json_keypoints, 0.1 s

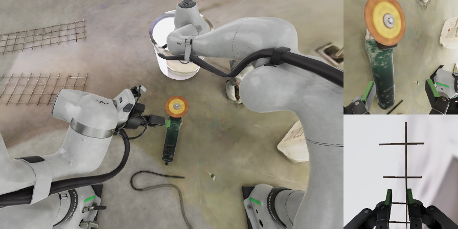R 715 -38 29, 7 3 -100, -90 -43 -7, 24. L 282 45 156, 9 -72 -69, -21 -69 70, 82. Camera 77 4 721, 40 0 -91, 1 -100 0
{"right": {"points": [706.3, -41.2, 149.1, 734.4, -28.6, 31.1, 694.6, -47.6, 27.8]}, "left": {"points": [271.3, 131.4, 238.0, 271.5, 9.9, 191.0, 292.4, 79.8, 120.3]}}

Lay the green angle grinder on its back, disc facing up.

{"right": {"points": [704.9, -41.8, 149.3, 731.8, -28.9, 31.0, 691.8, -47.7, 28.2]}, "left": {"points": [272.2, 132.0, 238.0, 272.8, 10.5, 191.2, 293.2, 79.9, 120.6]}}
